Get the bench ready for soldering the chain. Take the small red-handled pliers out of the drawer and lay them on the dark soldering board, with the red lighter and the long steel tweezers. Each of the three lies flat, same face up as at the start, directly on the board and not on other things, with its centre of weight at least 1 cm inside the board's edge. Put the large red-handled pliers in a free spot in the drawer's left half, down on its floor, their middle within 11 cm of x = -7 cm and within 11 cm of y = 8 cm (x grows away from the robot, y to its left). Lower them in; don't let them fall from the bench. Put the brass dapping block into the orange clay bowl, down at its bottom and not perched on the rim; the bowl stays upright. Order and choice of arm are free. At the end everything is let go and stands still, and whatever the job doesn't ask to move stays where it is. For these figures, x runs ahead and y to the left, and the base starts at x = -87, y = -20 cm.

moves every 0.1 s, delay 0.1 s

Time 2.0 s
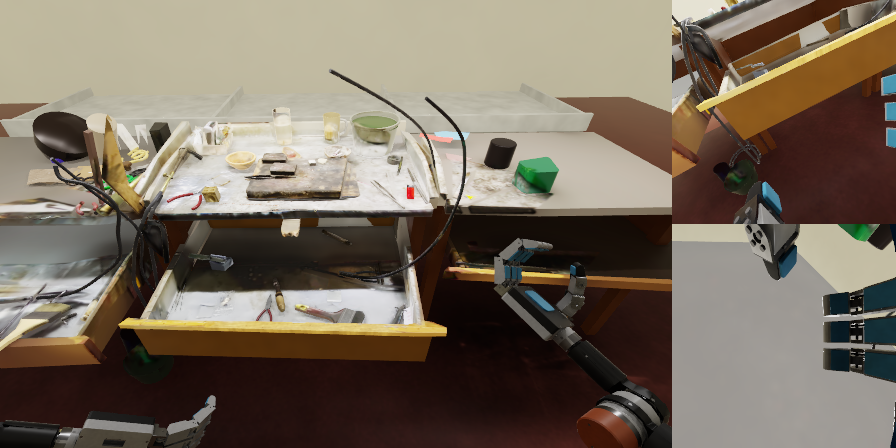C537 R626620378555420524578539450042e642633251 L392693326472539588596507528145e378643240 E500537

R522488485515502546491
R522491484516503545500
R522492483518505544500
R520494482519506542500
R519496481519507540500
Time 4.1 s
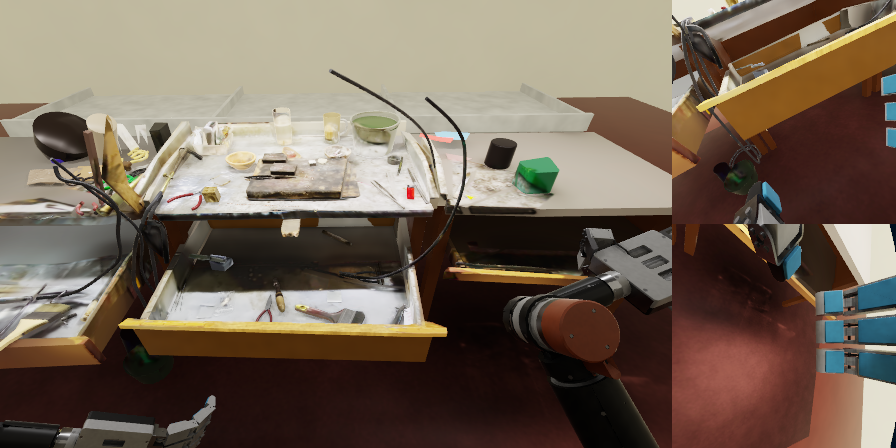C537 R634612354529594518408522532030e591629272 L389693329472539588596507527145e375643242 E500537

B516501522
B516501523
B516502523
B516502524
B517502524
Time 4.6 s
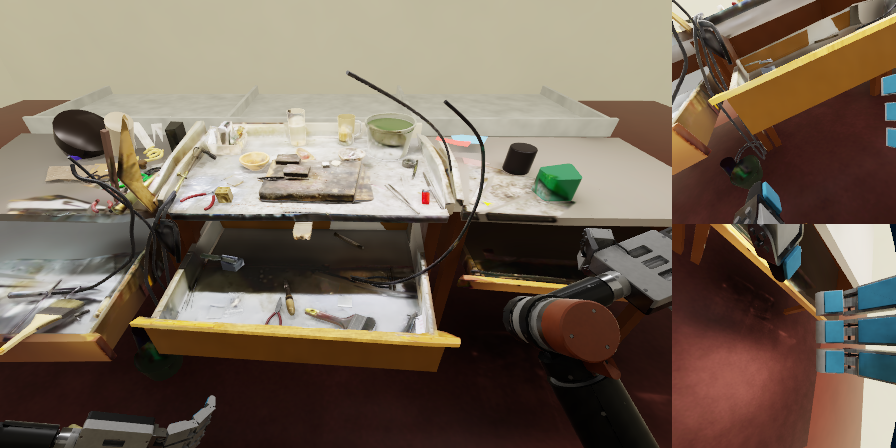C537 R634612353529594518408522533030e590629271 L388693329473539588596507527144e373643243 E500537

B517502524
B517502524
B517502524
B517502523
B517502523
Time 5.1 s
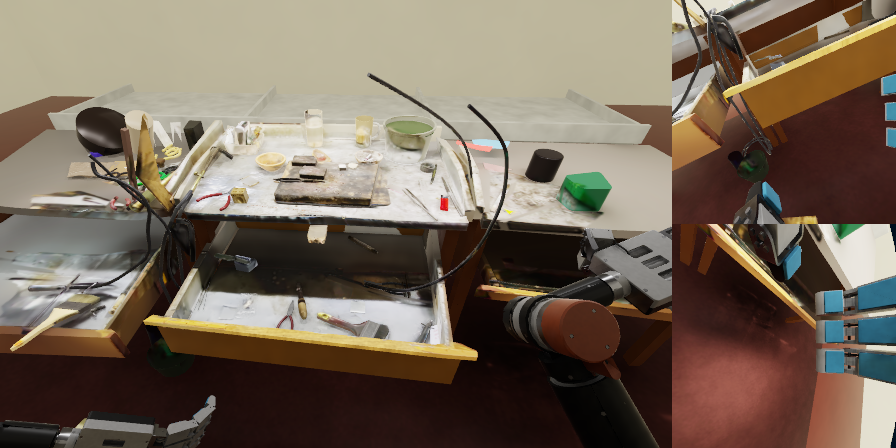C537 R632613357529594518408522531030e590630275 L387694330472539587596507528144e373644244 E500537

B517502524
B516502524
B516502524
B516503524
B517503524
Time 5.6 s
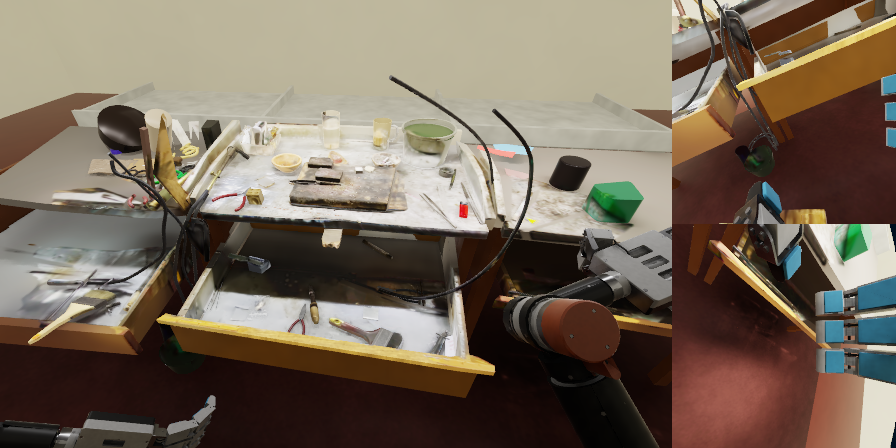C537 R635614355529594518408522532030e593631274 L390695330472539588596507528144e376644244 E500537

B517502524
B517502523
B517502523
B517502524
B517502524
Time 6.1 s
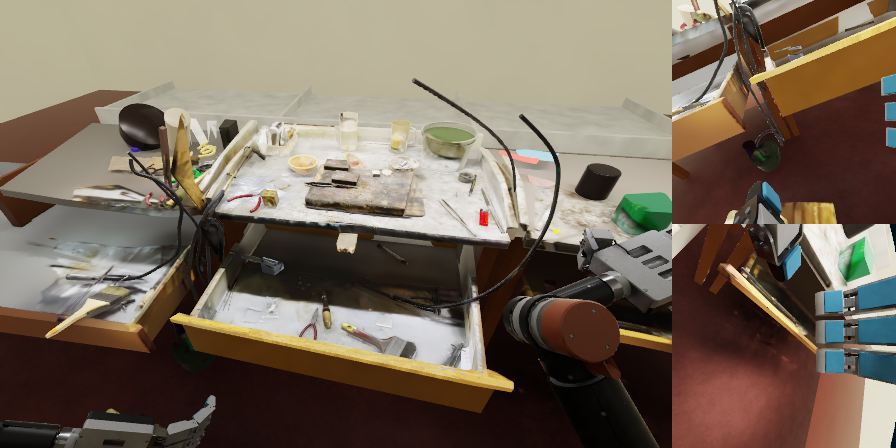C537 R637615356529594518408522531030e595632274 L391696328471539587596507528144e379646242 E500537

B517502524
B517502524
B517502524
B517502524
B517502523
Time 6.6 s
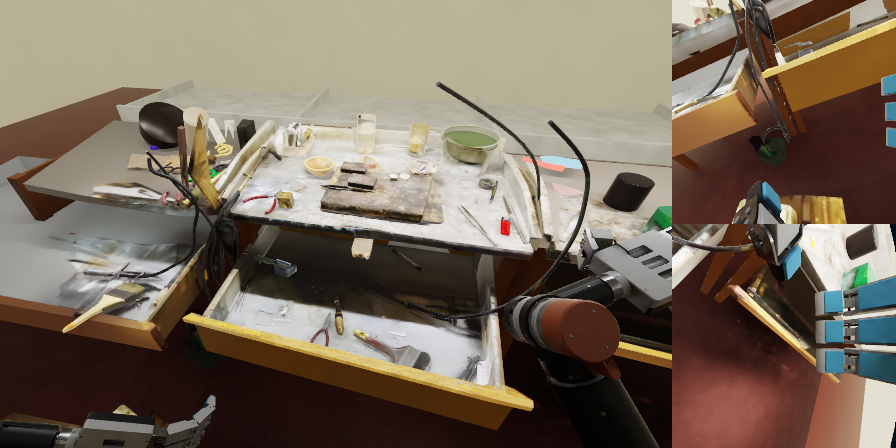C537 R638613353529594518408522533030e594630272 L392694331474539588596507526144e377643246 E500537

B516502524
B516502524
B516502524
B517502524
B517502524
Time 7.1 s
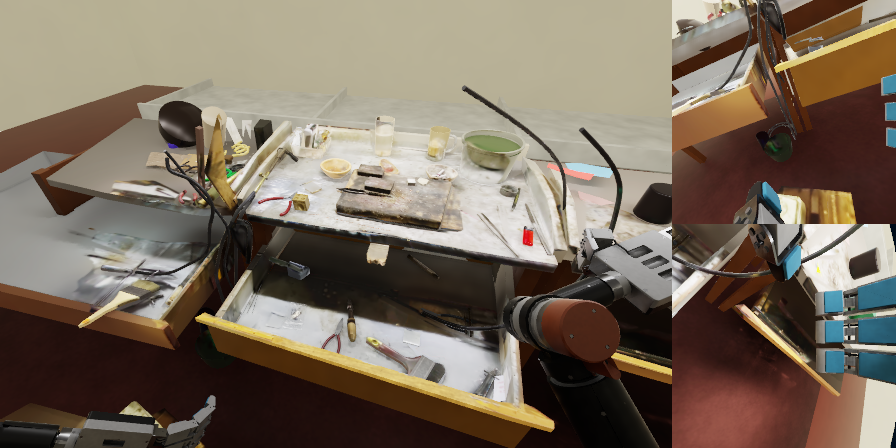C537 R636617355529594518408522531030e594634273 L391698326471539587596507529144e378647240 E500537

B517502524
B517502523
B517502523
B517502524
B517502524
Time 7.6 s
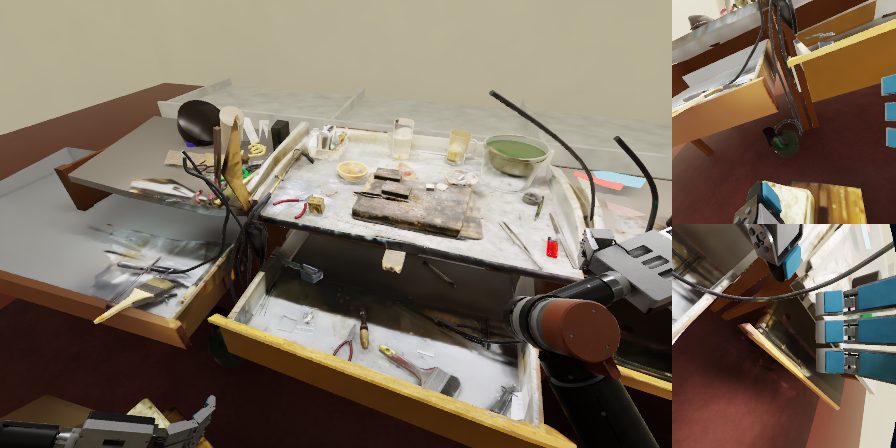C537 R636612356529594518408522531030e594629275 L391693329472539587596507528144e377643243 E500537

B517502524
B517502524
B517502524
B517502524
B517502523
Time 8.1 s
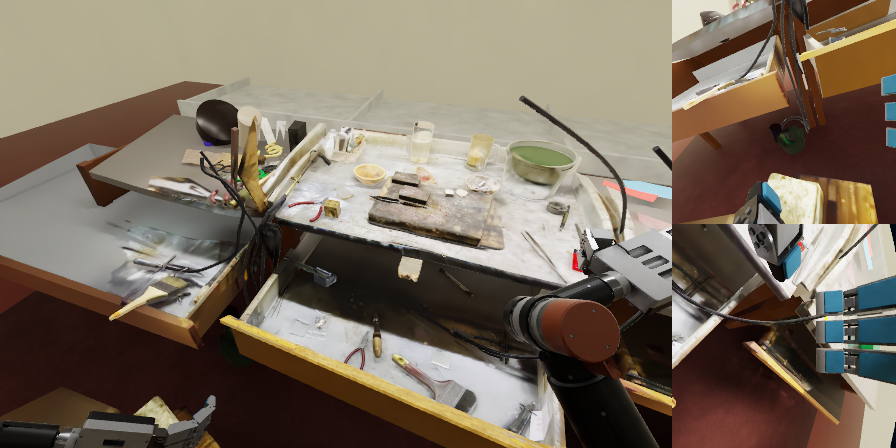C537 R637613356529594518408522531030e595630274 L391694328472539587596507528144e378644242 E500537

B517502523
B517502524
B517502524
B517502524
B517502524
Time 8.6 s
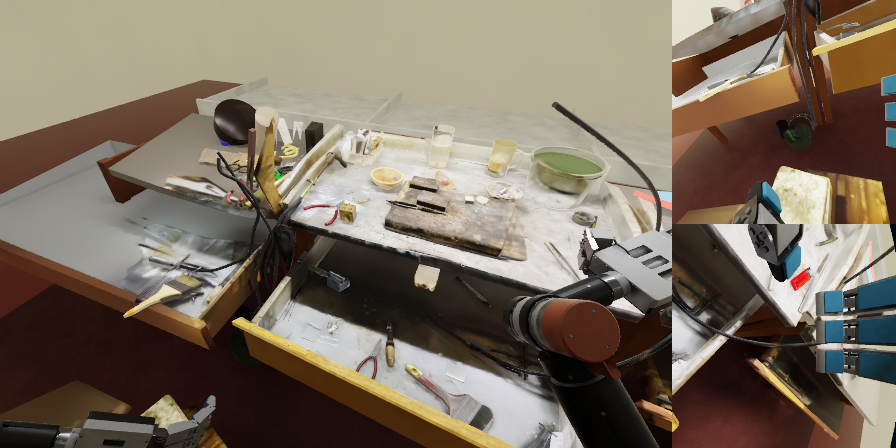C536 R637612360529594518408522531030e594629278 L391693333472539587596507528144e378642247 E500537

B517502524
B517502524
B517501523
B517501523
B517501524
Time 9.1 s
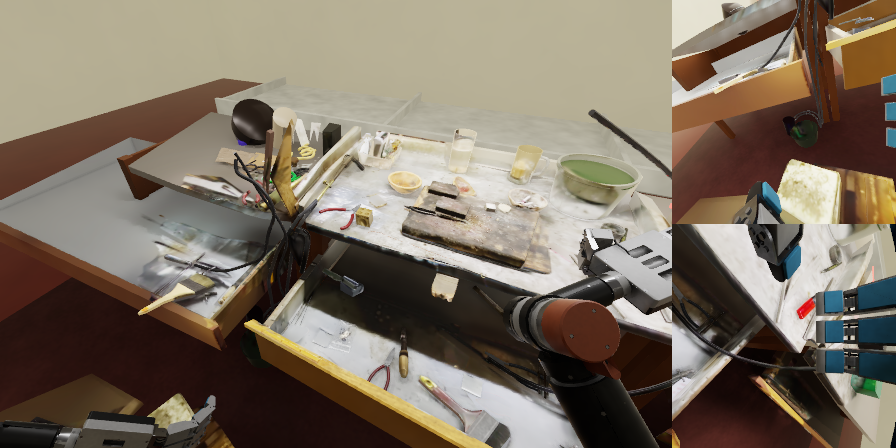C537 R635613357529594518408522531030e592630275 L389694330472539587596507528144e376643243 E500537

B517502524
B517502524
B517502524
B517502524
B517502524
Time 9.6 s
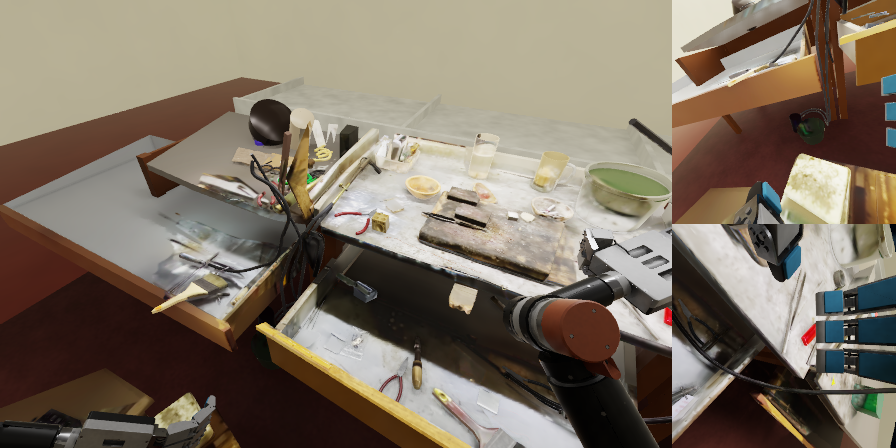C536 R635614355529594518408522532030e592631274 L389695330472539588596507527144e375645244 E500537

B517502523
B517502523
B517501524
B517501524
B517501524
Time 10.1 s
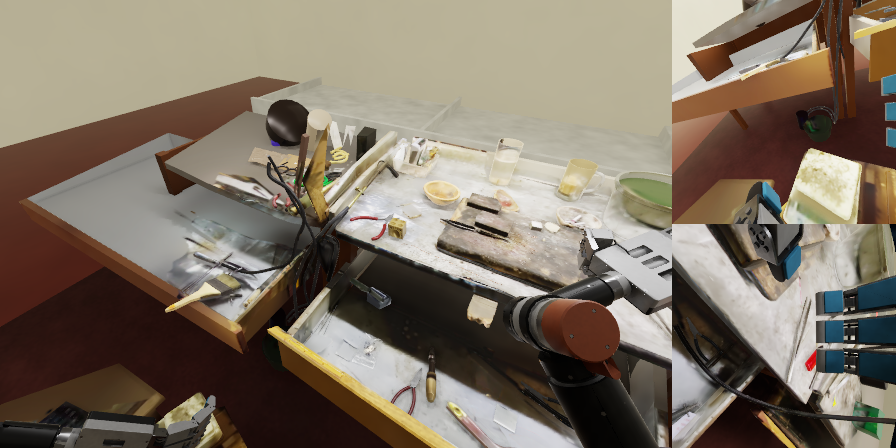C537 R635614349529594518408522532030e592631267 L390695324472539588596507527144e376645238 E500537

B517502524
B517502524
B517502524
B517502524
B517501523
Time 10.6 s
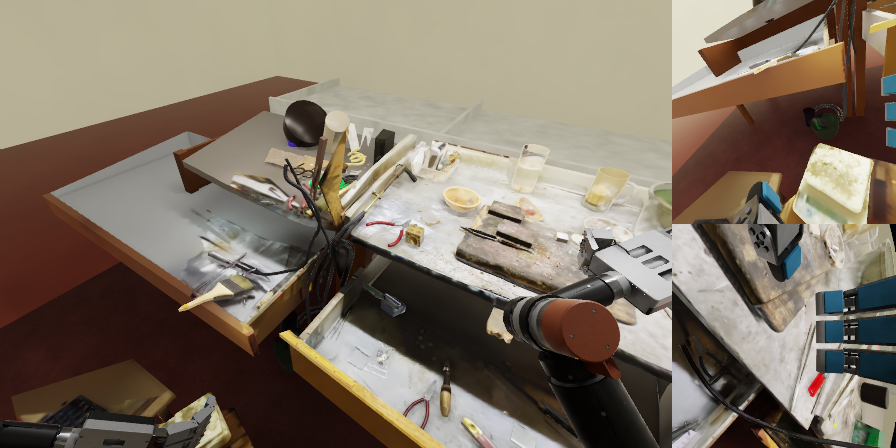C537 R639609355529594518408522532030e597626273 L394690329472539588596507528144e380640243 E500537

B517501523
B517501523
B517501524
B517502524
B517502524
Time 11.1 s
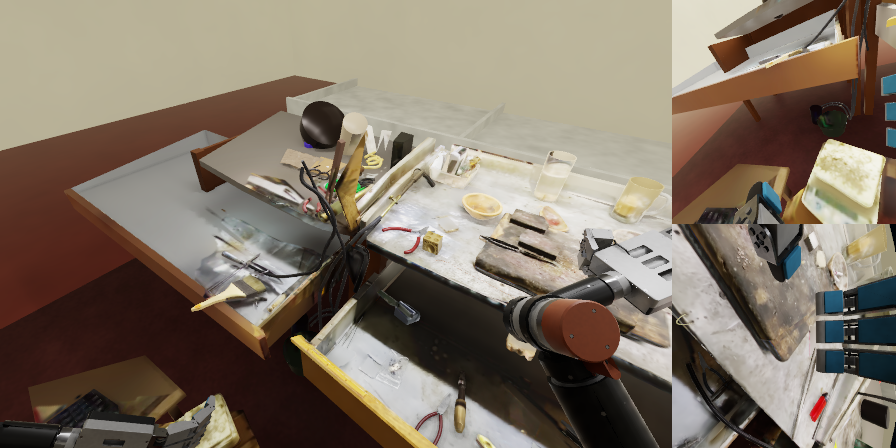C537 R633614354529594518408522532030e590631272 L387695328472539588596507528144e373645242 E500537

B517502524
B517501524
B517501524
B517501524
B517501524
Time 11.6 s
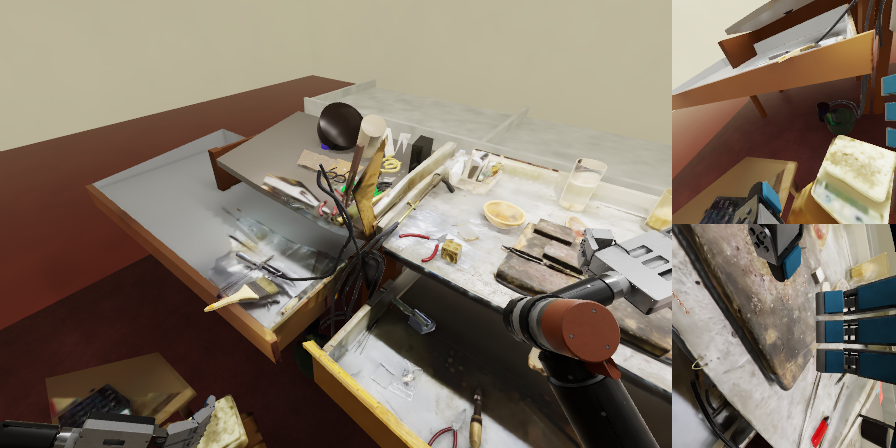C537 R636614355529594518408522532030e593631273 L390695331473539588596507527144e376645245 E500537

B513501518
B509501512
B505501507
hold
hold
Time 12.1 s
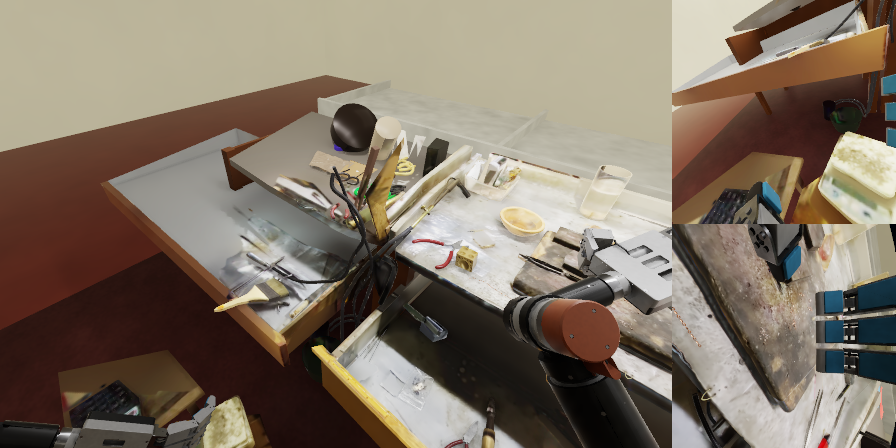C537 R638615358529594518408522532030e595632276 L392696333472539588596507527144e378646247 E499538

hold
hold
E278538
E278538
E324514
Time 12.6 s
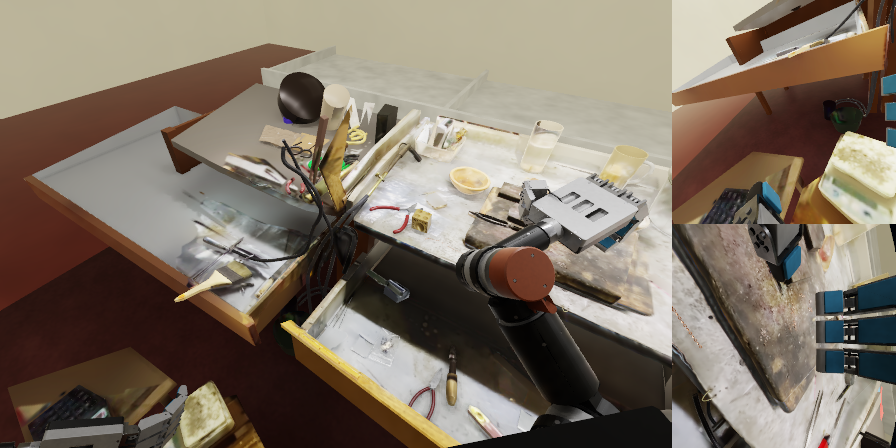C541 R618613374526594523404522516030e590630286 L380694307458539582590507543144e381644220 E488542

E394501
E466501
hold
hold
hold
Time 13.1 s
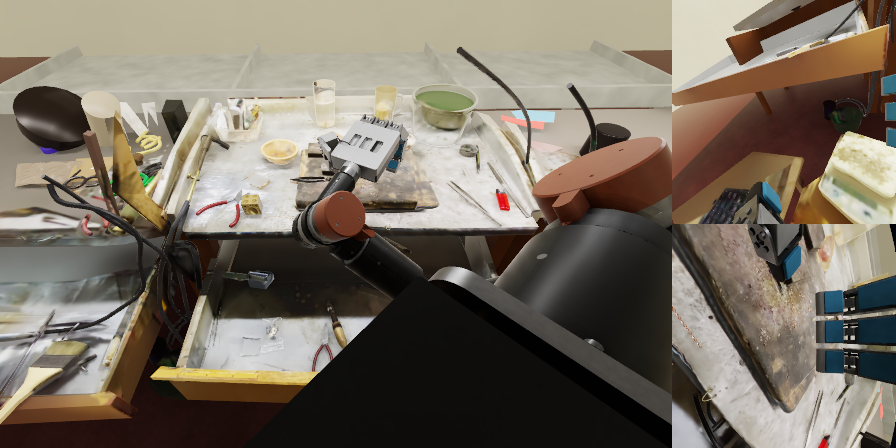C544 R515610417508594533412522459030e541627329 L357691227419539543549507587144e407640156 E456545

R500494500e501494500 L500493500e500493500
R500487500e501487500 L500486500e500486500
R500482500e500482500 L500482500e500482500
R500482500e500482500 L500483500e500482500
R500482500e500483500 L500483500e500482500
R500482500e500483500 L500482500e500482500
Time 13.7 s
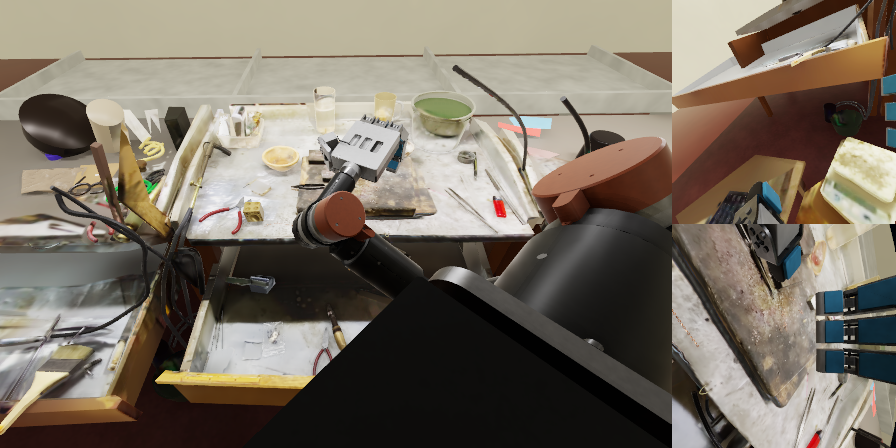C544 R515609414509594533411522460030e541626325 L355690225419539544550507586144e405639154 E456545

R500482500e500483500 L500482500e500482500
R500482500e500482500 L500482500e500482500
R500482500e500482500 L500482500e500482500
R500482500e500482500 L500482500e500482500
R500483500e500483500 L500483500e500483500
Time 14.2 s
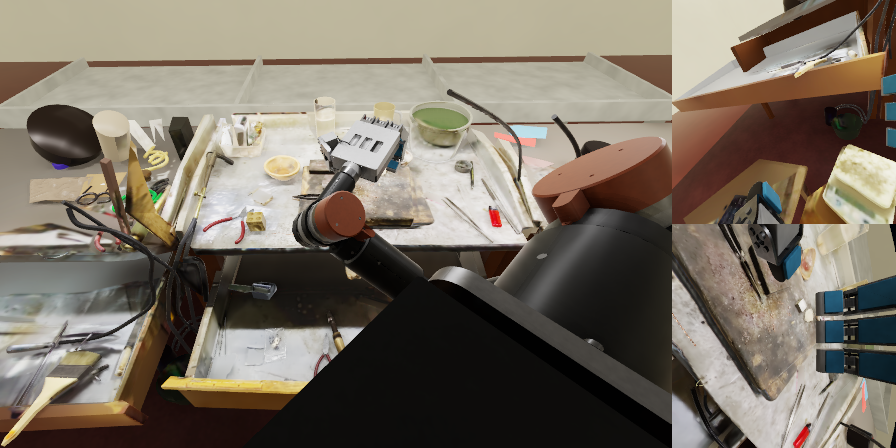C544 R514606414508594533412523458030e541624326 L357687224419539543549507587144e407637153 E456545

R499490500e500490500 L500490500e500490500
R499497500e500497500 L500497500e500497500
Re501500499 Le500500500
Re501500499 Le500500500
Re501500500 Le500500500
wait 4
R492508489499497500500
R484517478499495500500
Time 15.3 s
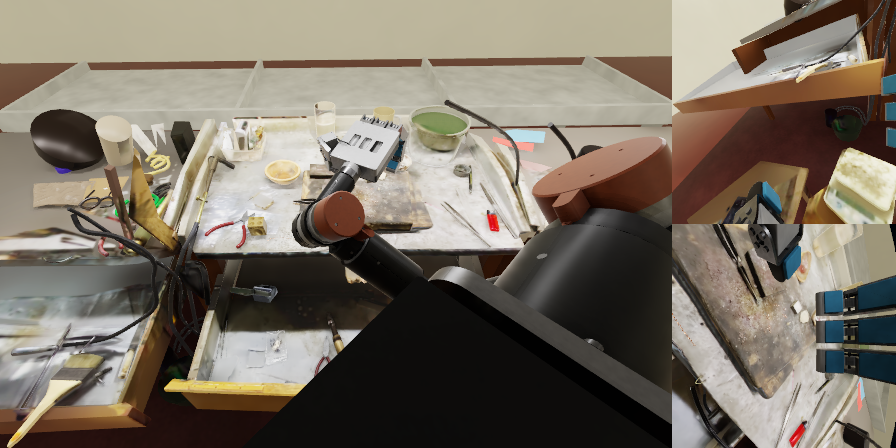C545 R517610415508594533412522459030e543627327 L358691226419539544550507586144e408640155 E456545

R477524468498494499500
R472528461498492499500e508503493
R470530459498491499500
R470531459497491498500
R470532458497491498506e500498497
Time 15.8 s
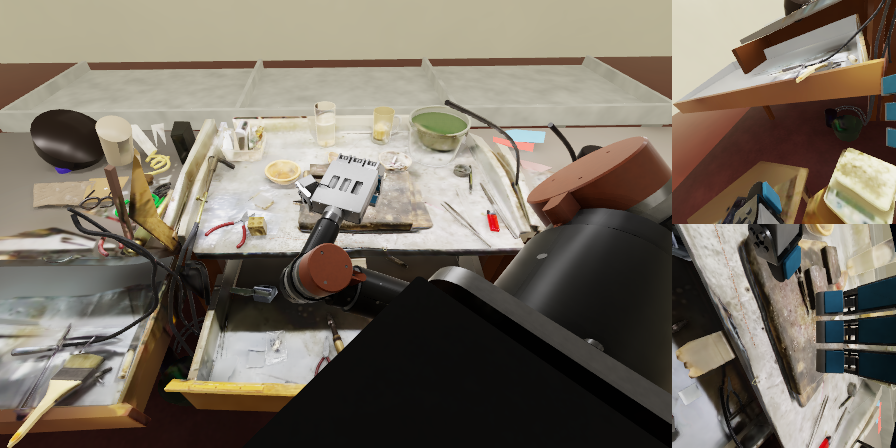C545 R502625395504595530419521445030e546629320 L358691226419539544550507586144e408640155 E456545

R471532458498491499506e498497500
R473533459498487498505
R474535460498483497500
R479538462498480497505
R482538464498477496500
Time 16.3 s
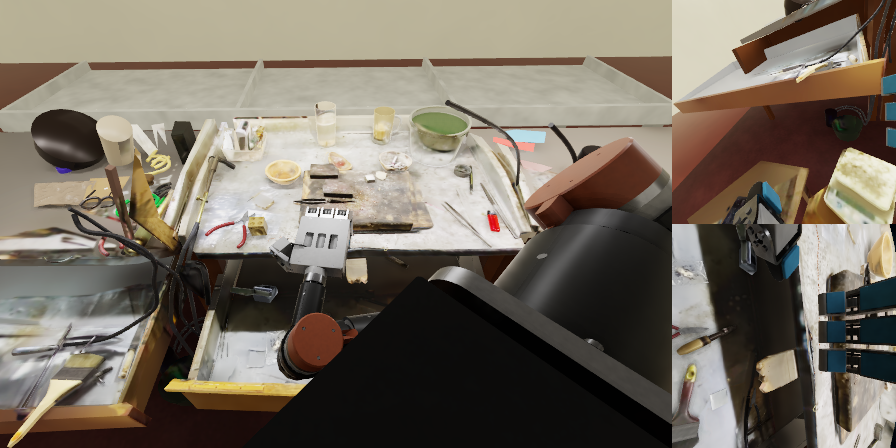C544 R484645377500596527436520426036e548631319 L354691232420539545551507586144e403641160 E456545

R487538468498476496505e534511507
R491537472498476497500e535510514
R495534476498477496505
R499534478498477494505
R502533481498477495506
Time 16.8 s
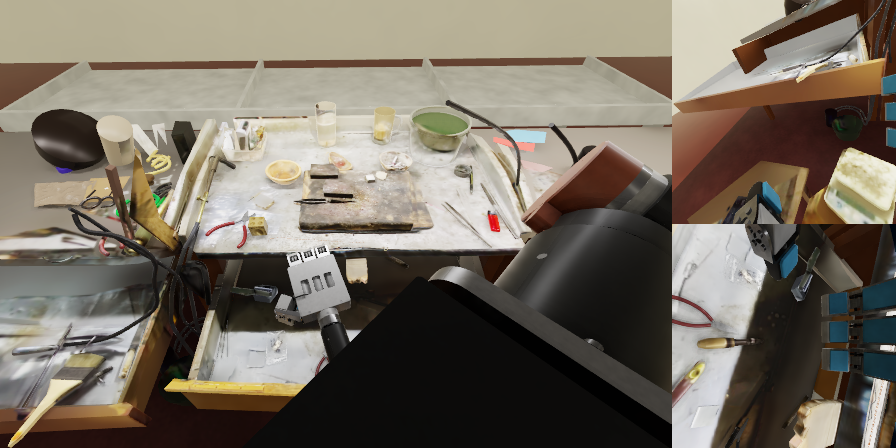C544 R477665361495598521477520405043e567637321 L354691232420539545551507586144e403641160 E456545

R506532485498477495500
R507530487499477495505
R509528488500477495500
R511527490501477495505e534491523
R511526492501477495500e530489523
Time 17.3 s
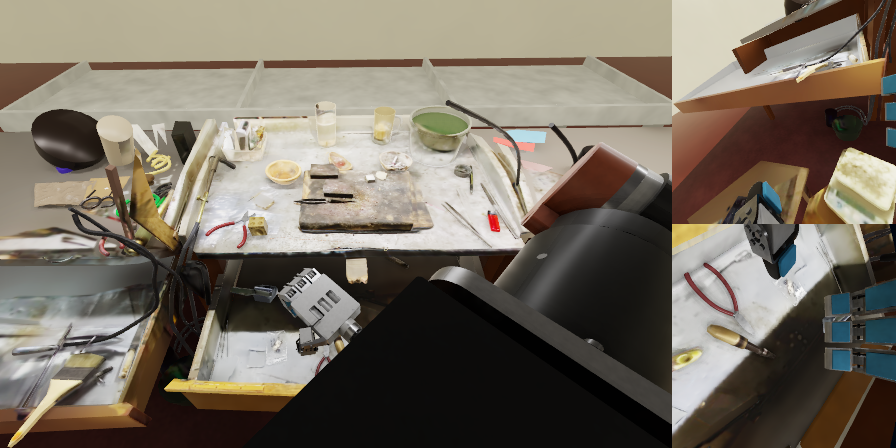C544 R479682351495599516524517405050e586635335 L354691232420539545551507586144e403641160 E456545

R512525492501477495500
R513523494502477495500
R513521496503477495500
R511519496503477496500
R510518497504476497500
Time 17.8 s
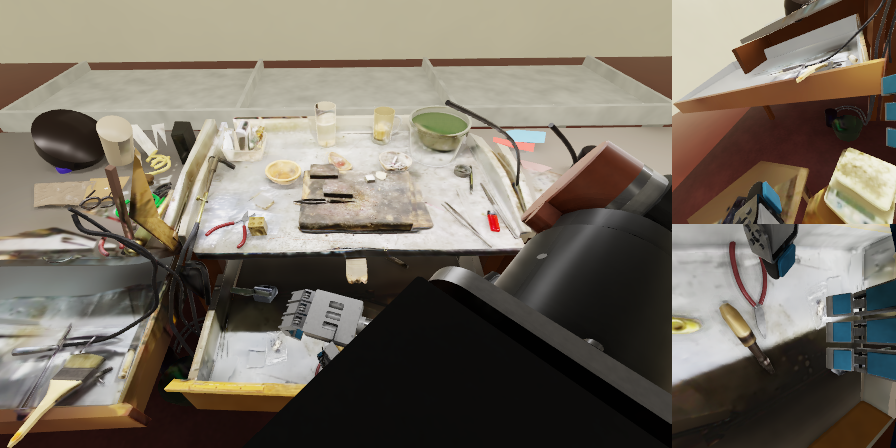C544 R485694346496599515566515426052e597628350 L354691232420539545551507586144e403641160 E456545

R510516497504476497500
R510515497504477497500e492488521
R509515498504477498500e486489520
R507513498504480498500
R506511499503483498500
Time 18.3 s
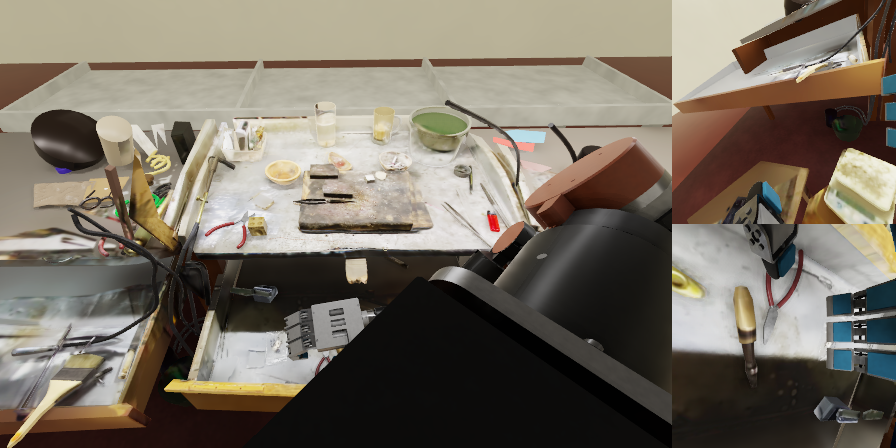C544 R490703343492598518592514463053e593621362 L354691232420539545551507586144e403641160 E456545

R503506500502491499500
hold
hold
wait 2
R502510496499500499500
R503521493
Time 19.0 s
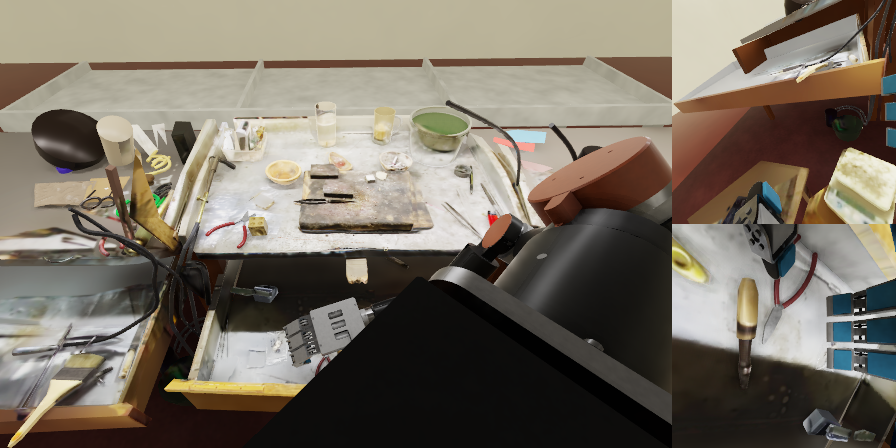C544 R491705343491598519596513475053e588620365 L354691232420539545551507586144e403641160 E456545

R502521494500501500500
R501517496
R501510498e488502499
R501505499e490498504
R500503500
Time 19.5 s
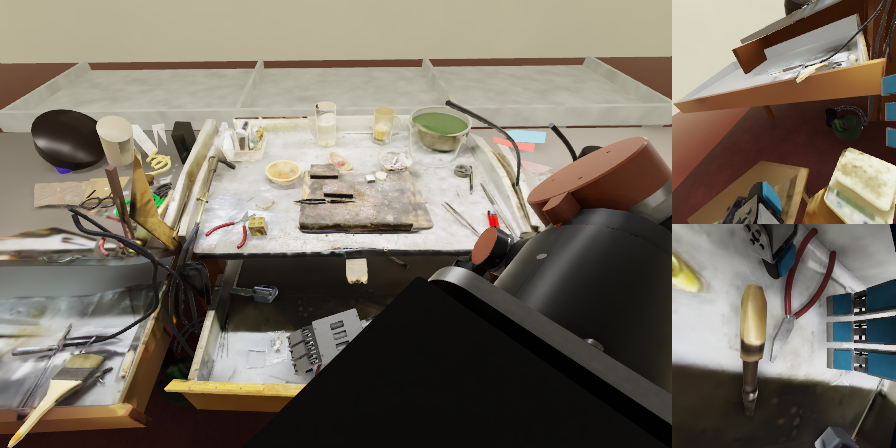C544 R492715340492598518596513473053e582624361 L354691232420539545551507586144e403641160 E456545

R500502500
hold
hold
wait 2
R499499501500500499496
R498498501
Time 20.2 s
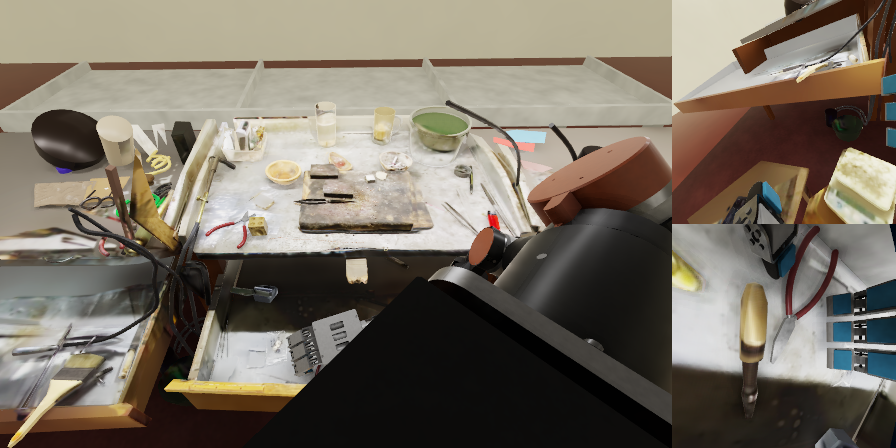C544 R492715340492598518596512474053e581624361 L354691232420539545551507586144e403641160 E456545

R498499501501500500492
R498501501500500499494
R499502501e491497504
Re491497504
R500500500501500500488
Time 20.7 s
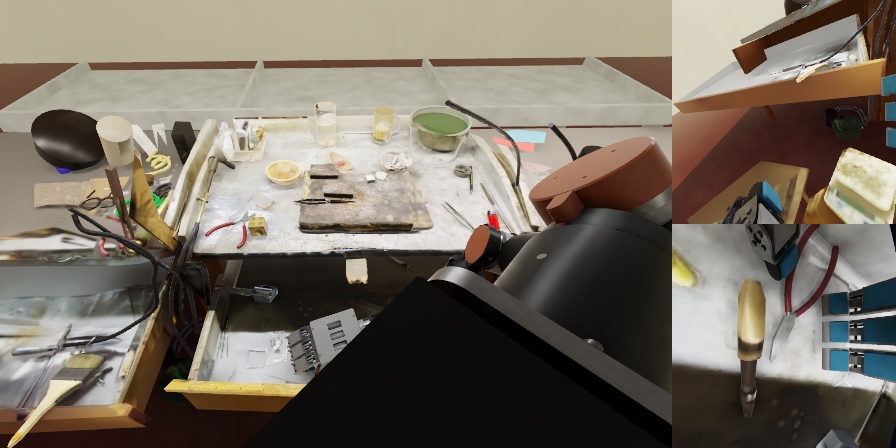C544 R491716341494598518596511473043e579624362 L354691232420539545551507586144e403641160 E456545

R500500500501500500488
hold
hold
hold
hold
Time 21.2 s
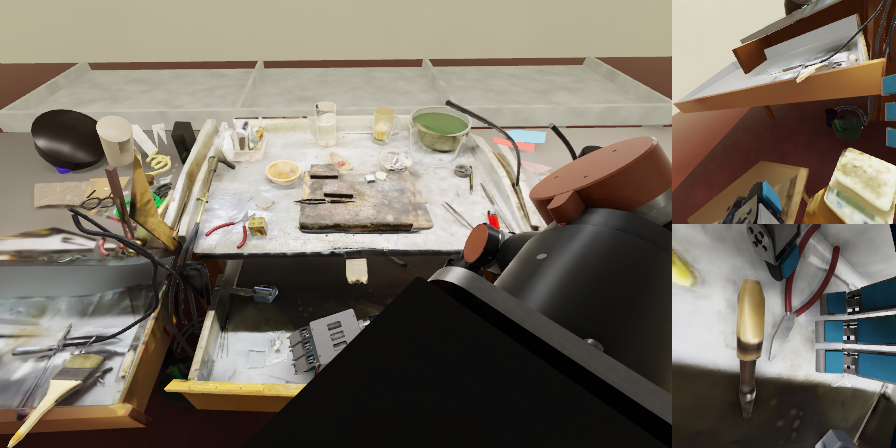C544 R491716341494598519596511474033e578623363 L354691232420539545551507586144e403641160 E456545

R500500500500500500489
R500499500500500500489
R500498500
R500497500
R497494505e494493508
R494492511e491491511
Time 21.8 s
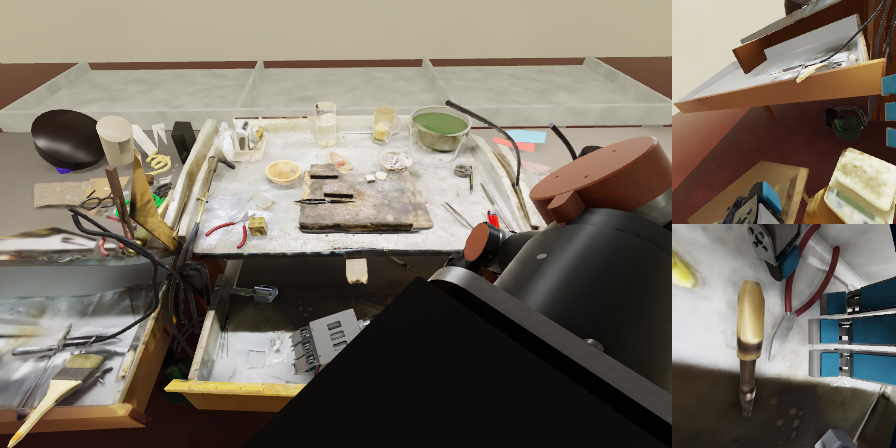C544 R491715341494598519596511473022e578623363 L354691232420539545551507586144e403641160 E456545

R493489513
R493487512
R496492507
R499498502
hold
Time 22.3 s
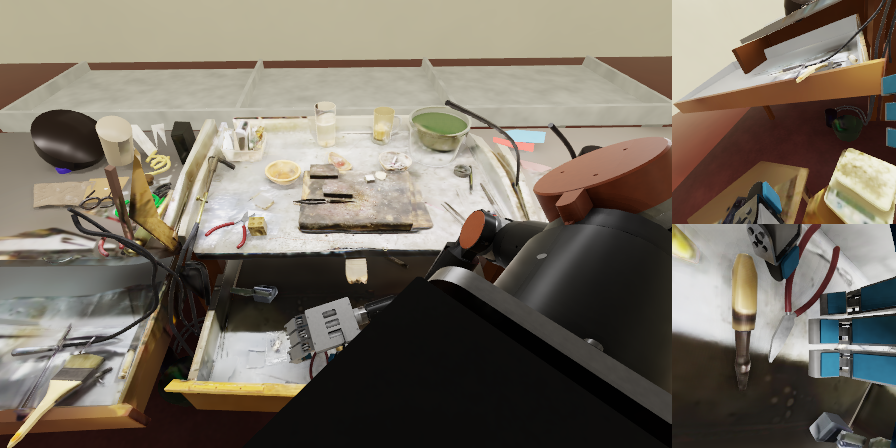C544 R488711346494598519596511474022e577619368 L354691232420539545551507586144e403641160 E456545

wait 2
R496496499500507501500
R492494499499514502500
R490489498498518503500
R489485499499522503500
R493484500498523502500
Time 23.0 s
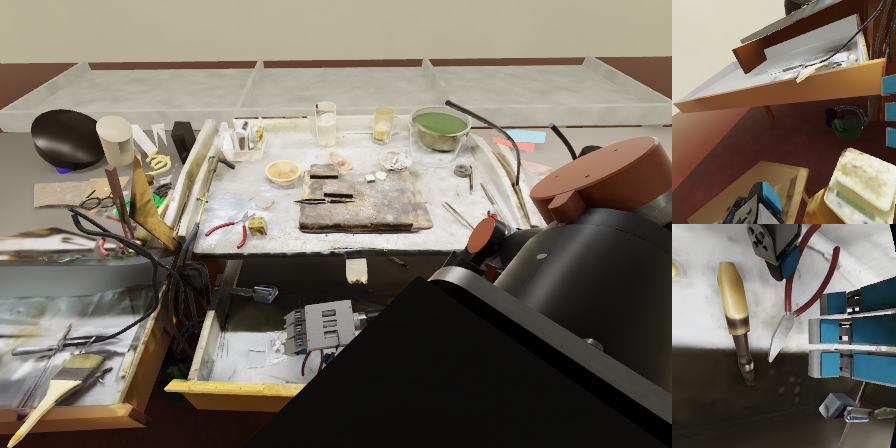C544 R484707347495598521587515452022e581622364 L354691232420539545551507586144e403641160 E456545

R496483500498523501500
R497481502498523500500
R498480502498523500500
R498478504498523500500e503515473
R497476504498523500500e499515470
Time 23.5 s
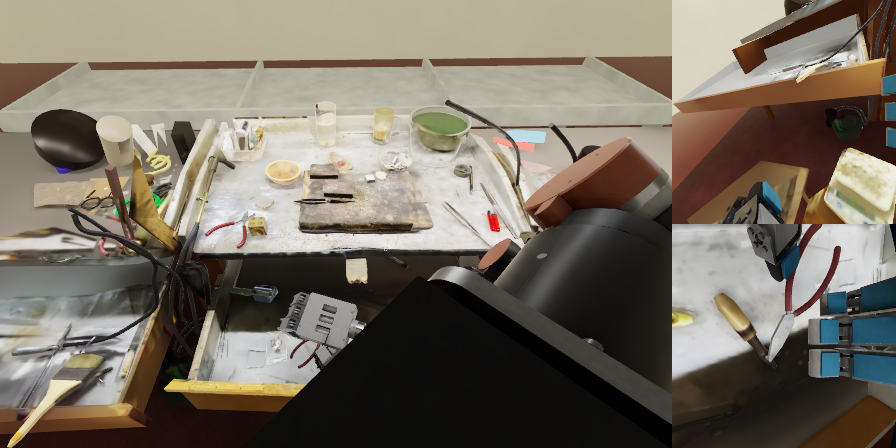C544 R483698349503598521560515421022e585627355 L354691232420539545551507586144e403641160 E456545

R497473506498523500500
R495471506498523500500
R493467507499523500500
R492464507500522501500
R490461509500523502500e468507466
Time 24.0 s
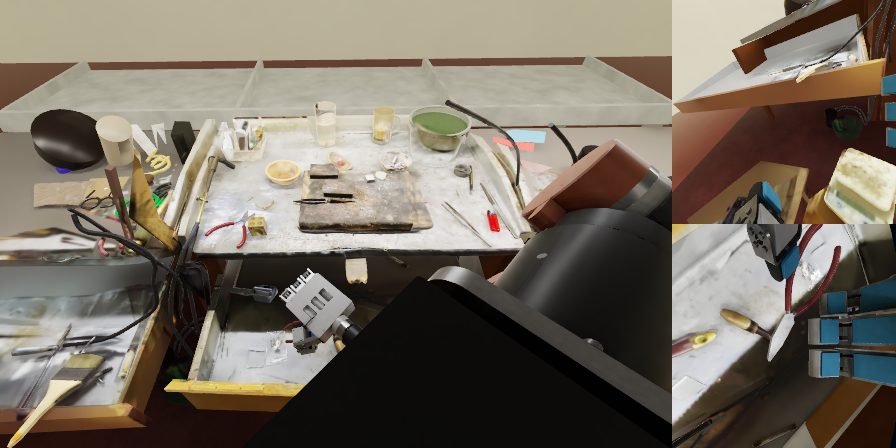C544 R481681354514598516515514402022e576634339 L354691232420539545551507586144e403641160 E456545

R489458511499523501500e463503465
R492460514499523501500
R492460517500523502500
R494459524499518501500
R497459530499514501500
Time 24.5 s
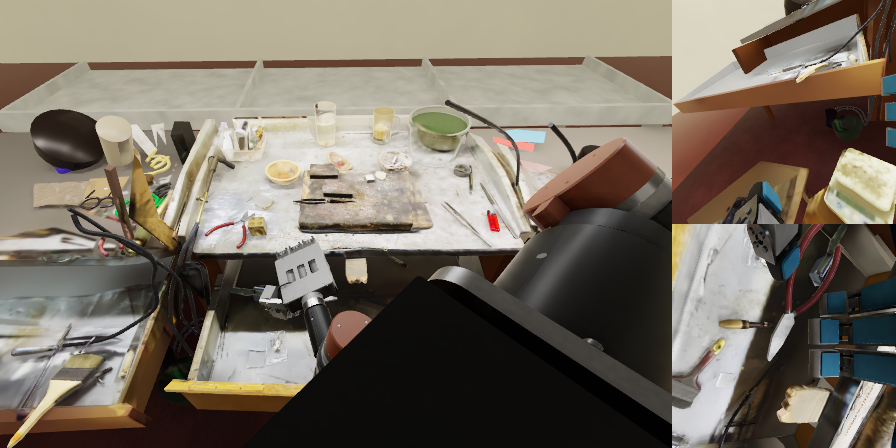C544 R478659364519598509471514405022e555633327 L354691232420539545551507586144e403641160 E456545

R501462539499510501500
R504463545498505500500
R511467549498505501500
R515471551498506501500
R520479547499496500500e523496538
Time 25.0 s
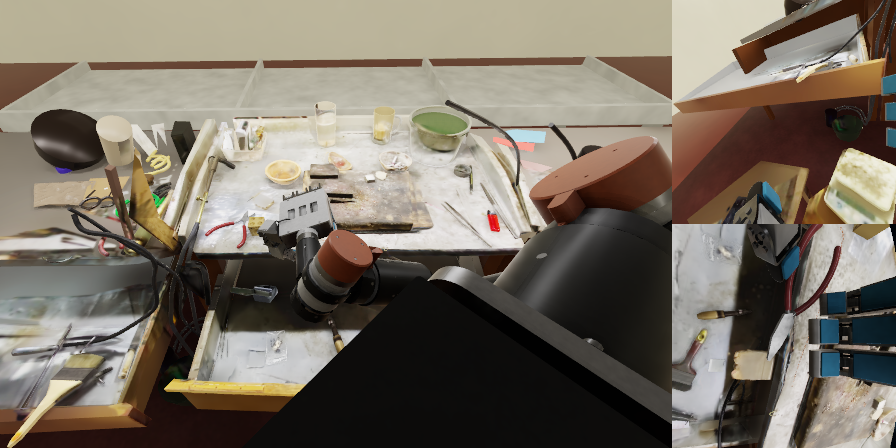C544 R481640387520598503457511410022e549628340 L354691232420539545551507586144e403641160 E456545

R524485543500485501500
R531492539501481501500
R535498535501479500500
R533501529501481500500e576498514
R529502525501483500500e569493506
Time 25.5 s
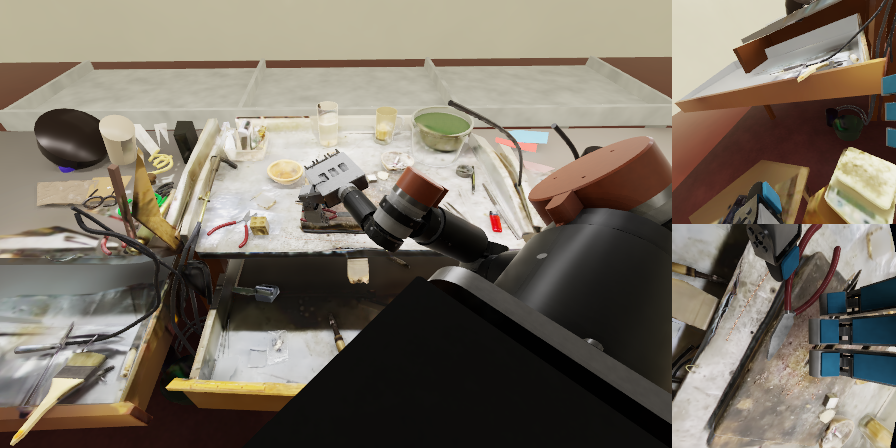C544 R495635407517598509488511401022e577627357 L354691232420539545551507586144e403641160 E456545

R521508517500490500500
R514511511
R506511504
R502510501
R500505500500500499524
